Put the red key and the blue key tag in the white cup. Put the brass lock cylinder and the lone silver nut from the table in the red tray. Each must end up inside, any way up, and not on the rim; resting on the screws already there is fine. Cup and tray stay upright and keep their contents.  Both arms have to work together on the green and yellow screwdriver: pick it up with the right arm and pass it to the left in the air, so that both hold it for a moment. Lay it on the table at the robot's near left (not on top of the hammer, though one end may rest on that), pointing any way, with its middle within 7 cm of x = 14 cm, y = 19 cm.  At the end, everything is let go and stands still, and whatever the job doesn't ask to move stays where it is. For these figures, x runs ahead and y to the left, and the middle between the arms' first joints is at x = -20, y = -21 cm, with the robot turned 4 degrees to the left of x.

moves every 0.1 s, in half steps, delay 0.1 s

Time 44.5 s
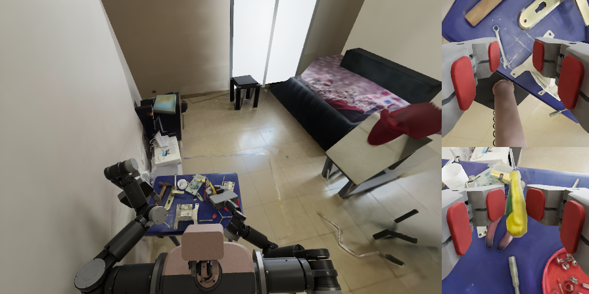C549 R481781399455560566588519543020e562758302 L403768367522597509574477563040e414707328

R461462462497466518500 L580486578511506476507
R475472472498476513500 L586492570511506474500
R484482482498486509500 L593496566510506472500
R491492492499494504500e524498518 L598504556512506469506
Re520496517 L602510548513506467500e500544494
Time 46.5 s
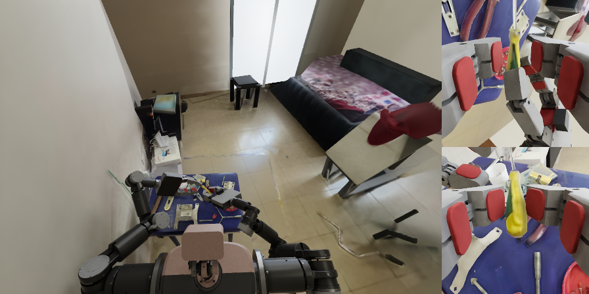C549 R475776393438556554576528558020e572759307 L460771397576561525548423543050e413726323

hold
hold
L500500500500500500507
hold
hold
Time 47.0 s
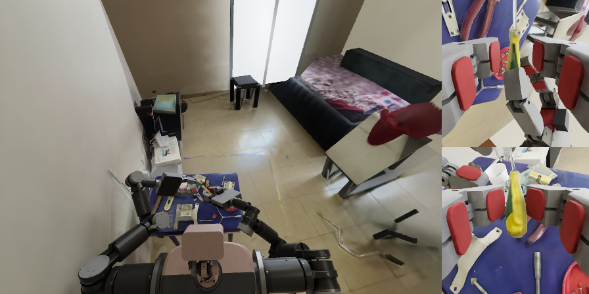C549 R475776393438556554576528558020e572759307 L460771397576561525548423543040e413726323

L500500500500500500507
hold
hold
L511512503500500500506
L525522507
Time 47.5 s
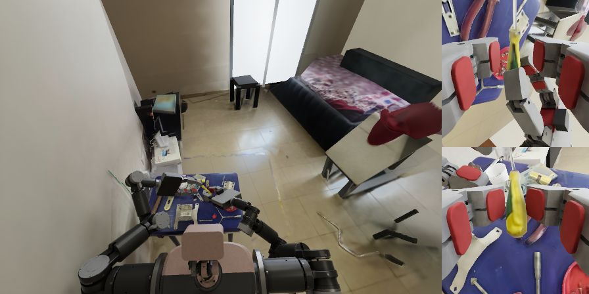C549 R475776393438556554576528558020e572759307 L460772398575561525547423543049e413727323

L538534509
L548540513500502500505e505526488
L536532508e497524490
L520522502
L509510502501500502506
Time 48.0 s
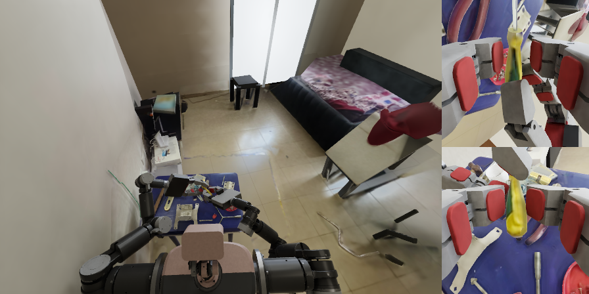C549 R475776393438556554576528558020e572759307 L470779400576560524548423542049e414731321

L504502499
hold
L500500500500500500506
hold
hold
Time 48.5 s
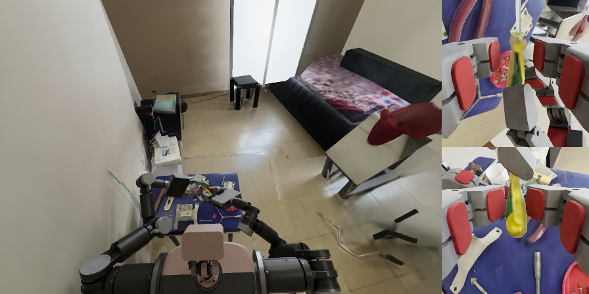C549 R475776393438556554576528558020e572759307 L470780400575561525548423542045e415731321

L500500500500500500505
hold
hold
L500500500500500500505
hold
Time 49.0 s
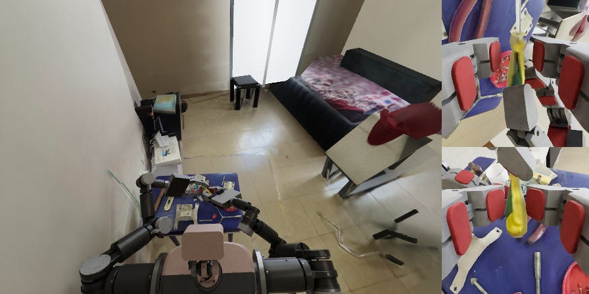C549 R475776393438556554576528558020e572759307 L470780400575561525548423542048e415731321

hold
L500500500500500500505
hold
hold
L500500500500500500505
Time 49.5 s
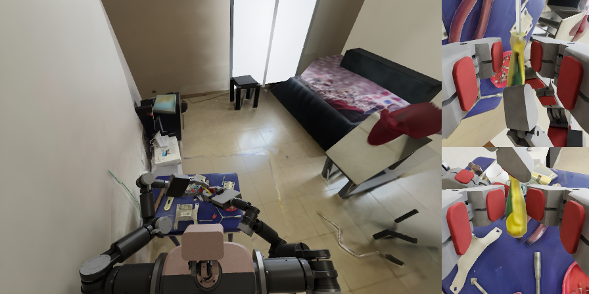C549 R475776393438556554576528558020e572759307 L470780400575561525548423542045e415731321

hold
hold
L500500500500500500505
hold
L500500500500500500470
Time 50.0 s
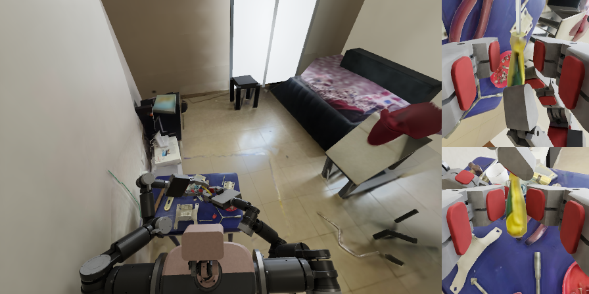C549 R475776393438556554576528558020e572759307 L470780400575561525548423542041e415731321

L500500500500500500476
hold
L500500500500500500511
hold
hold
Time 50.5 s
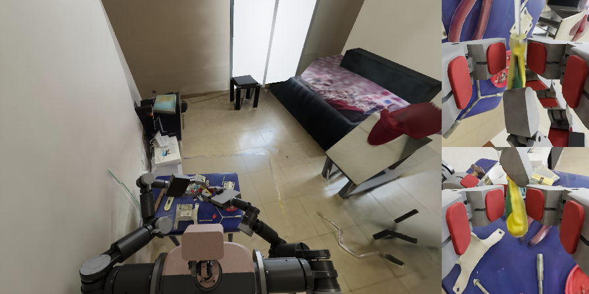C549 R474775393437555554576528559020e571759307 L470780400575561524548423542018e415731321

hold
hold
hold
hold
hold
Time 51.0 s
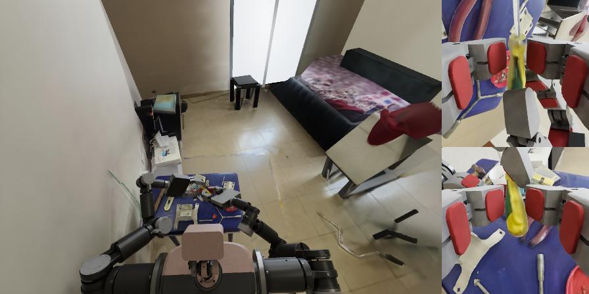C549 R474775392437555554576529559020e571759307 L470780400575561524548423542018e415731321

hold
hold
hold
hold
hold
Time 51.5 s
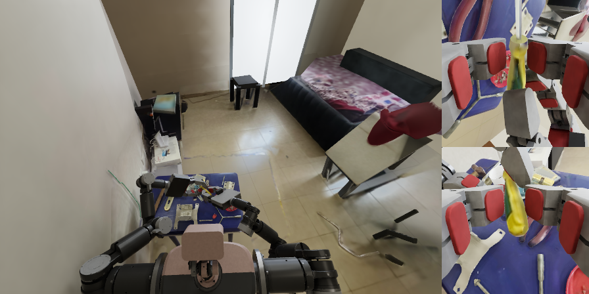C549 R474775392437555554576529559020e571759307 L470780400575561524548423542017e415731321

hold
hold
hold
hold
hold
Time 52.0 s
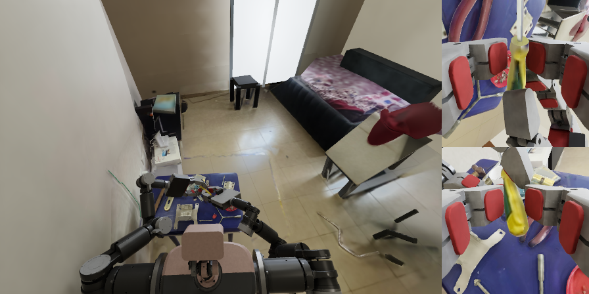C549 R474775392437555554576529559020e571759307 L470780400575561524548423542018e415731321

hold
hold
hold
hold
hold
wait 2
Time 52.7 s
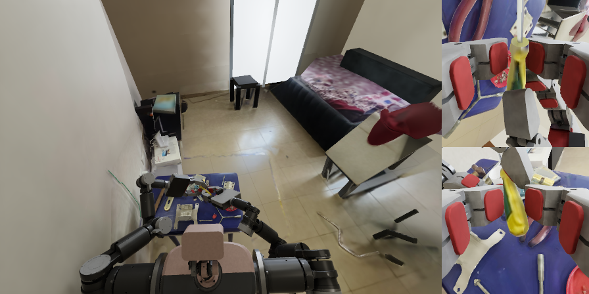C549 R474775392437555554576529559020e571759307 L470780400575561524548423542019e415731321

hold
hold
hold
hold
hold
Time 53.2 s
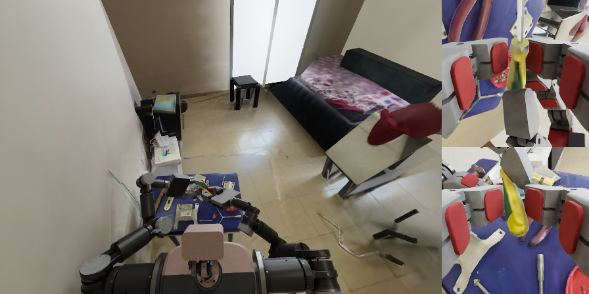C549 R474775392437555554576529559020e571759307 L470780400575561524548423542017e415731321

hold
hold
hold
hold
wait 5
R502498499500500500529
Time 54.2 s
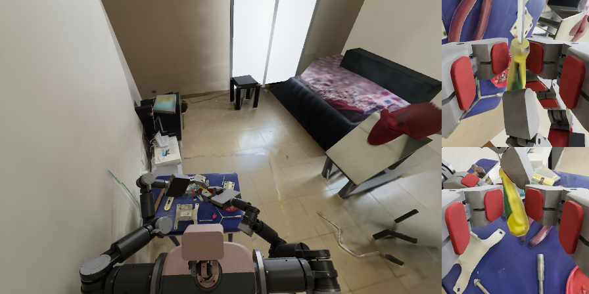C549 R474775392437555554576529559020e572759307 L470780400575561524548423542018e415731321

R504498499500500500529
R508492493500500500509
R512486486 Le485514498
R526476475 Le483518499
R536466466 L498504501
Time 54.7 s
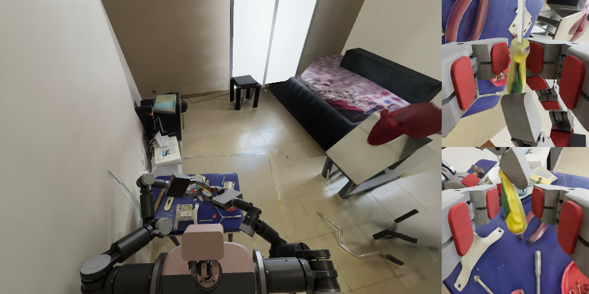C549 R478772390437556555576528559049e572759307 L471780399575561524549424542018e414732321

R529470472
R519480482
R508492491500500500505 Le485514498
R501496498 Le485514498
hold
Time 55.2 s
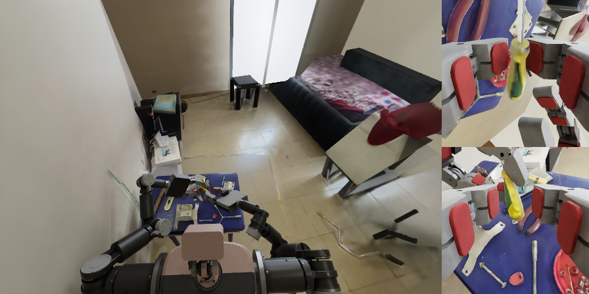C549 R483767386437555555576528559046e573760307 L471780400575561524549423542018e412734321

hold
hold
hold
hold
hold
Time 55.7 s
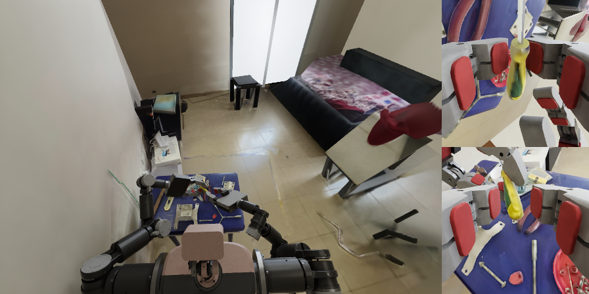C549 R483767386437556555576528559049e573760307 L471780399575561524549424542018e412734321

hold
hold
R500500500500500500505
hold
hold
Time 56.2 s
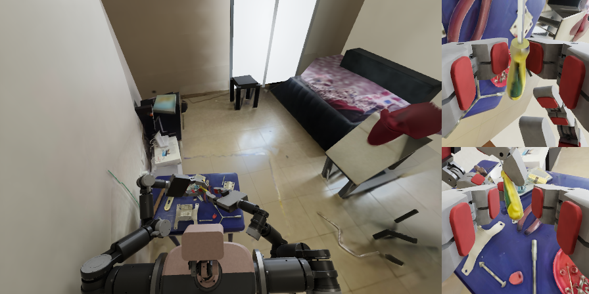C549 R483767386437556555576528559042e573760307 L471780399575561524549424542018e411734321

hold
hold
hold
hold
hold
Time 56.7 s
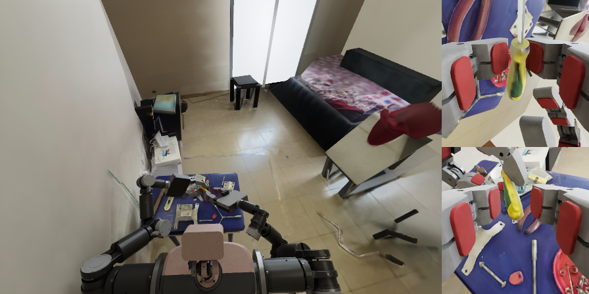C549 R483767386437556555576528559046e573760307 L471780399575561524549424542018e411734321

hold
hold
R500502500500500500506
hold
hold
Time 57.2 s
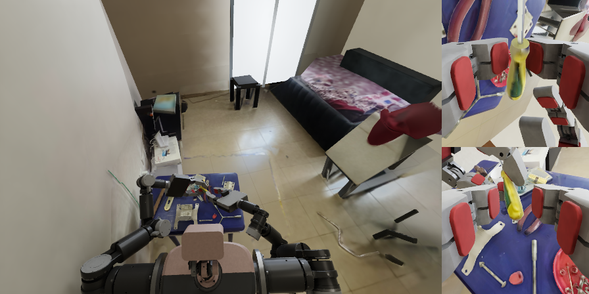C549 R483767386437556555576528559045e573760307 L471780399575561524549424542018e411734321

R500500500500500500505
hold
hold
hold
hold
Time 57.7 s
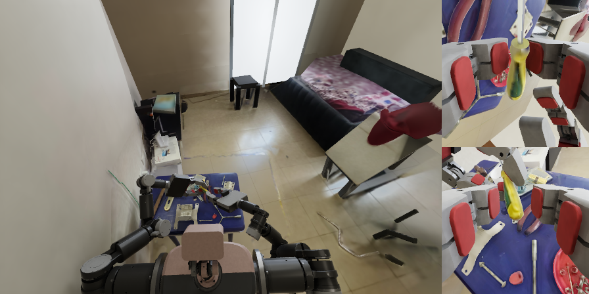C549 R483767386437556555576528559049e573760307 L471780399575561524549424542018e411734321

hold
hold
R500500500500500500505
hold
hold
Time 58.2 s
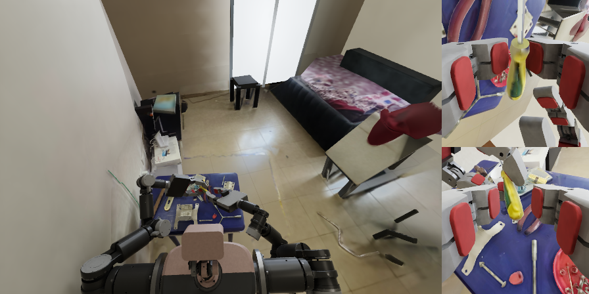C549 R483767386437556555576528559045e573760307 L471780399575561524549424542018e411734321

R500500500499500498505
hold
hold
hold
hold
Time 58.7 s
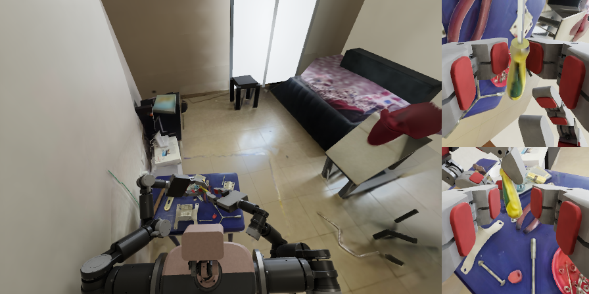C549 R483768386438556555576528558049e573759307 L471780399575561524549424542018e411734321

hold
hold
R500500500500500500505
hold
hold
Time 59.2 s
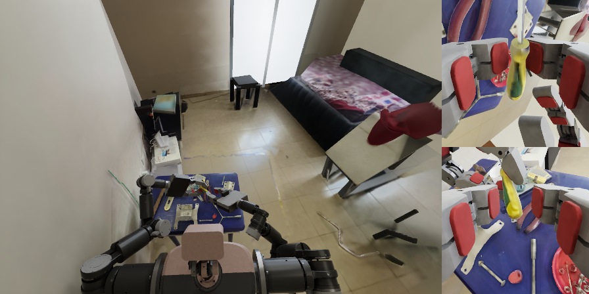C549 R483768386438556555576528558042e573759307 L471780399575561524549424542018e411734321

R500500500500500500505
hold
hold
hold
hold
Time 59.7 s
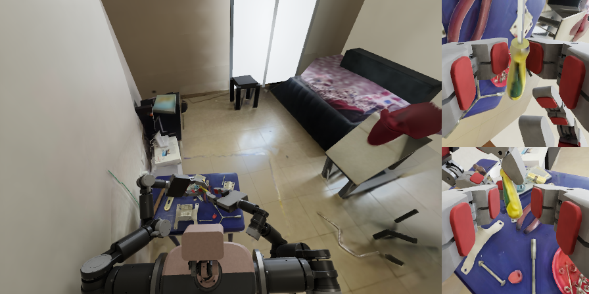C549 R483768386438556555576528558049e573759307 L471780399575561524549424542018e411734321

hold
hold
R500500500500500500505
hold
hold
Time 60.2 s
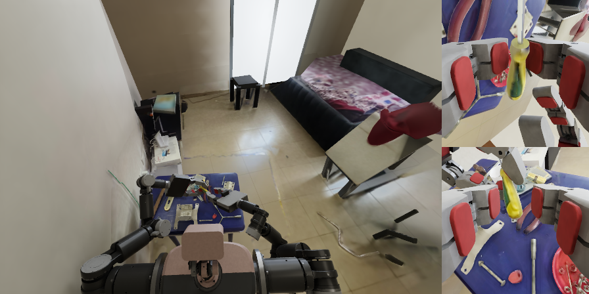C549 R483768386438556555576528558042e573759307 L471780399575561524549424542018e411734321

R500500500500500500505
hold
hold
hold
R516502499497500497500 L482496497499504504500
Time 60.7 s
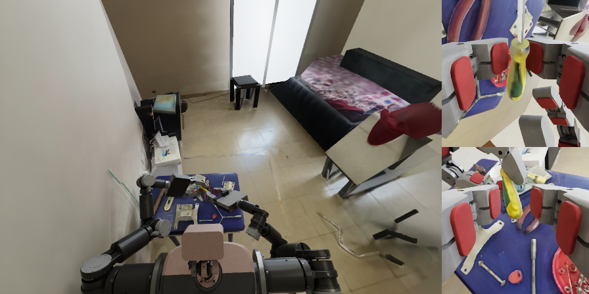C549 R483768386438556555576528558048e573758309 L471780399575561524549424542018e410733322

R533502498496502493500 L467490493500506508500
R561500500491506484500 L433476487499510517500
R583504498485506477505 L406470480497516524500
R592498499485506477500 L388462484497518530500e424424544
R594498501485508477500 L383460481497520532500
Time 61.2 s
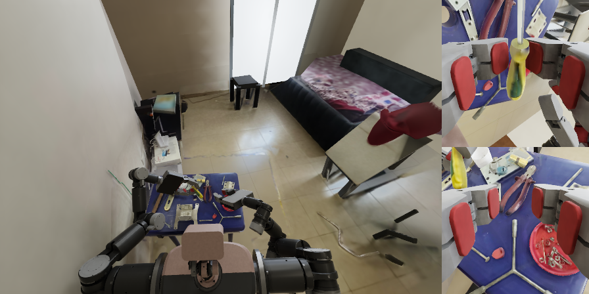C549 R500770385450571550583521552043e571751317 L452775395566574514566434537018e401723328

R592500499485508477500 L380468476498520534500
R592500499482508476500 L382476469496520535500
R594502499482508476500e512444547 L385496460495522537500
R594502499484508476500e524448543 L387512453495524537500
R598502499484508476505 L399532443495524537500
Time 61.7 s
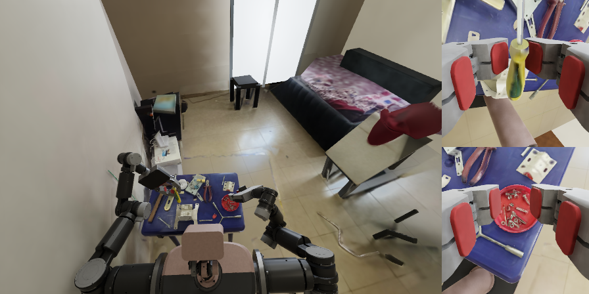C549 R525772383471587539589510544048e571738328 L422772385540592499589461523018e389707333

R594502499485506477500 L408546438495524539500
R567502501488504483500 L418562437495524537500
R544502501492504488505 L424568435494524535500e502576491
R521500500496502495500e522486512 L439584443490520528500e495576485
R506500500e521492508 L451598450487516521500
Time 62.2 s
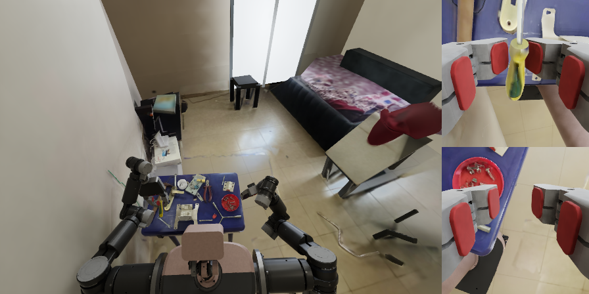C549 R541773383486594531592501539043e574730333 L400788369507599489600493504018e390718332

L468588464489508512500
L485572477491504505500
L495548489494502502500
L498528492
R499500498500500500506 L499520496496500501500
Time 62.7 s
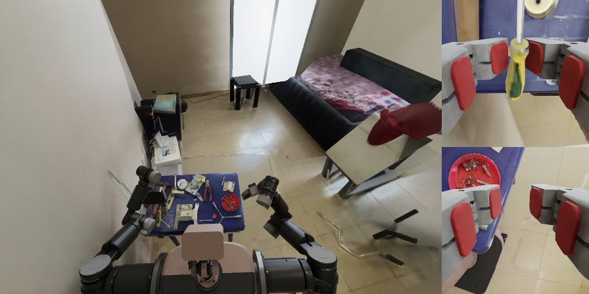C549 R542773383486594531592501539045e576730334 L396804363501598482600499500018e389727329

Re514494504 L499518496
Re514494506 L499508498
hold
hold
hold
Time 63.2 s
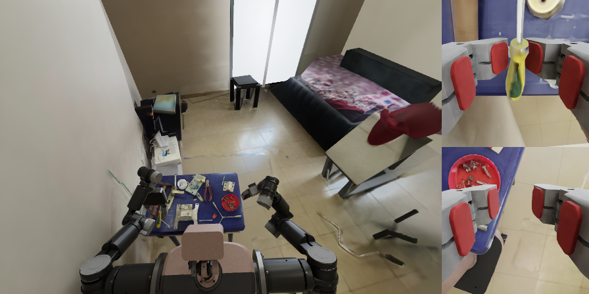C549 R542773383486594531592501539047e578729334 L395807363501598480600499500018e389728329

hold
R500500500500500500505
hold
hold
hold
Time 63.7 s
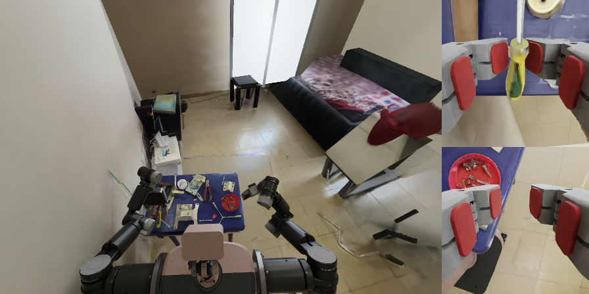C549 R542773383486594531592501539045e578729334 L395807363501598480600499500018e389728329

hold
hold
hold
hold
hold
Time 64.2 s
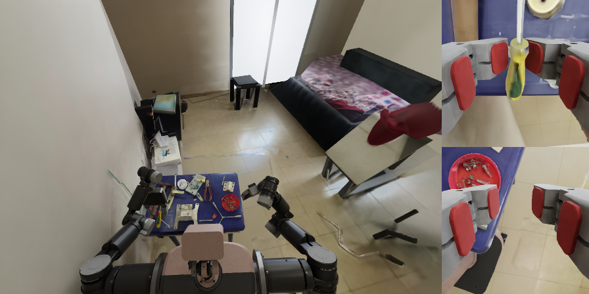C549 R542773383486594531592501539046e578729334 L395807363501598480600499500018e389728329

hold
R500500500500500500505
hold
hold
hold
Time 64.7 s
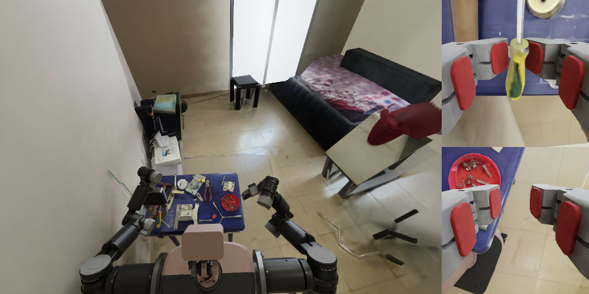C549 R542773383486594531592501539045e578729334 L395807363501598480600499500018e389728329

hold
L500500500500500500519
L500498500500500500519
R500500500500500500505 L500482500500500500505
L500464500
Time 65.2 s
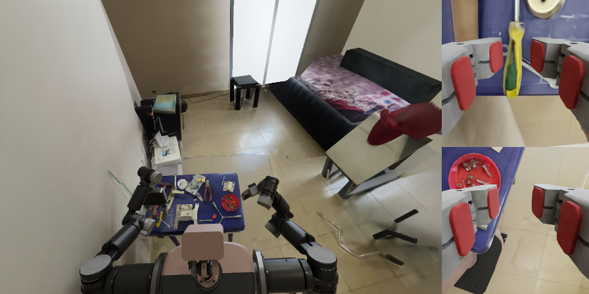C549 R542773383486594531592501539047e578729334 L395806363500598480600500500037e389727329

L501458502
R500500500500500500505 L501458502500500500507
L501476502
L501492502
L500498500500498500510
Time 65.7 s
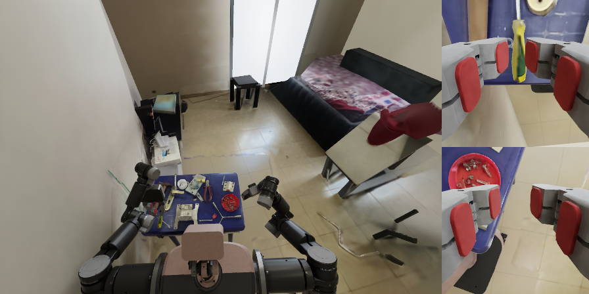C549 R542773383486594531592501539045e578729334 L394798363500598480600500500037e389722330

hold
hold
L500500500500500500505
hold
L500500500500500500506
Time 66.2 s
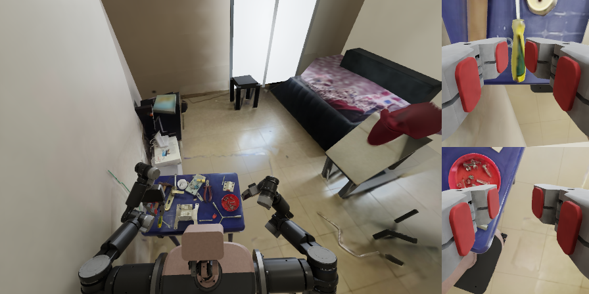C549 R542773383486594531592501539048e578729334 L394798363500598480600500500037e389722330

hold
hold
L500500500500500500508
hold
hold
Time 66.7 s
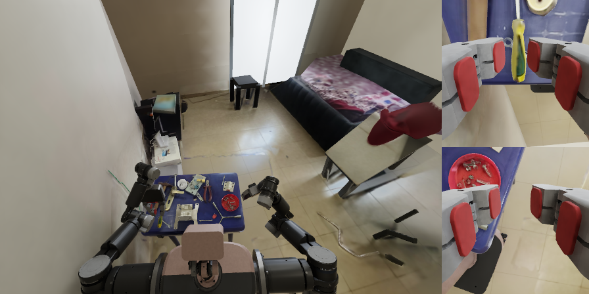C549 R542773383486594531592501539045e578729334 L394798363500598480600500500027e389722330

L498500501500500500509
hold
hold
R500500500500500500505 L500500500500500500505
hold
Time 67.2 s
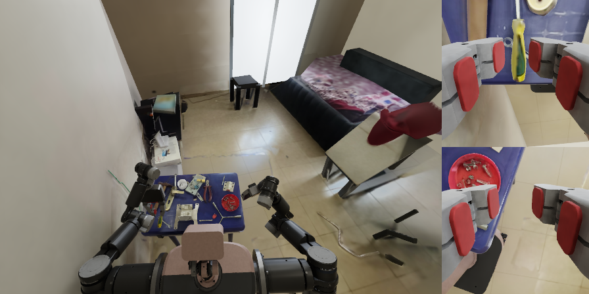C549 R542773383486594531592501539048e578729334 L394798363500598480600500500028e389722330

L500500500500500500505
R500500500500500500505
hold
L500500500500500500509
hold
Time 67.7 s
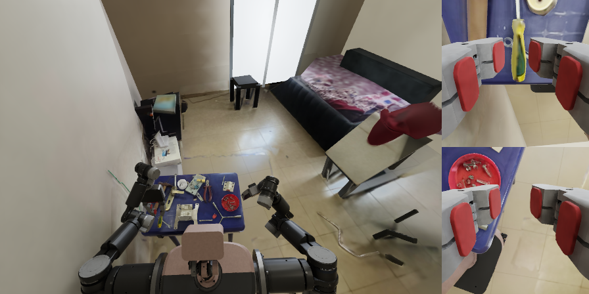C549 R542773383486594531592501539045e578729334 L394798363500598480600500500034e389722330

hold
L500500500500500500510
hold
R500500500500500500505
hold
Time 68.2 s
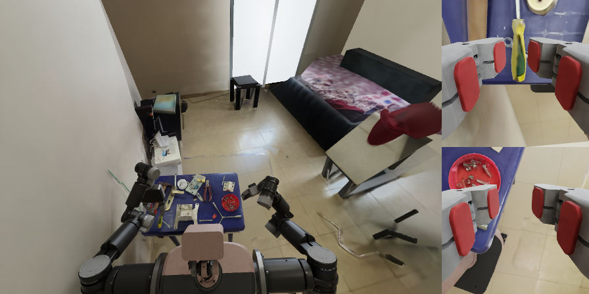C549 R542773383486594531592501539048e578729334 L394798363500598480600500500036e389722330

hold
L500500500500500500508
hold
hold
L502500499500500500510
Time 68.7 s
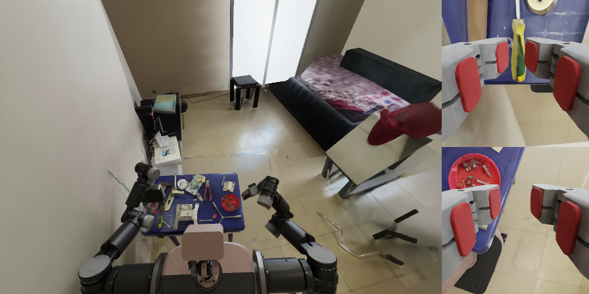C549 R542773383486594531592501539044e578729334 L394798363500598480600500500038e389722330

hold
hold
L500500500500500500505
R500500500500500500505
L500500500500500500505
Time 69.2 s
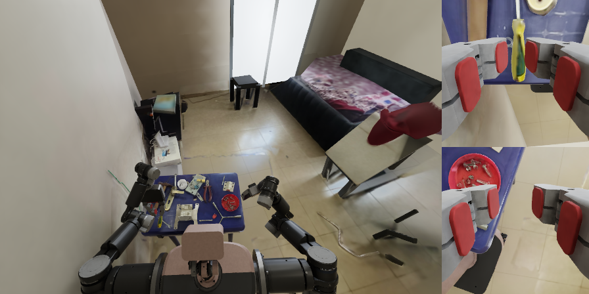C549 R542773383486594531592501539048e578729334 L394798363500598480600500500032e389722330

hold
hold
L500500500500500500508
hold
hold
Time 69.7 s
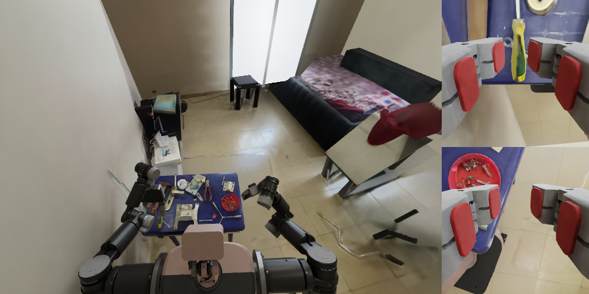C549 R542773383486594531592501539043e578729334 L394798363500598480600500500026e389722330

R500500500500500500505 L500500500500500500509
hold
hold
L500500500500500500509
hold
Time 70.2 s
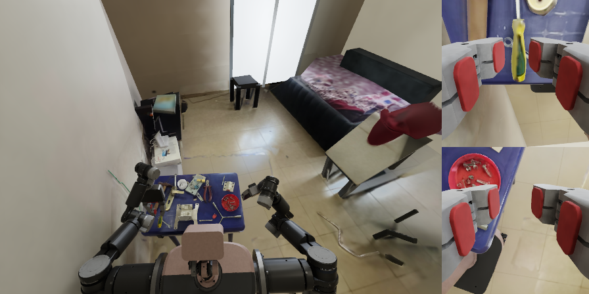C549 R542773383486594531592501539048e578729334 L394798363500598480600500500030e389722330

hold
hold
hold
L500500500500500500509
hold
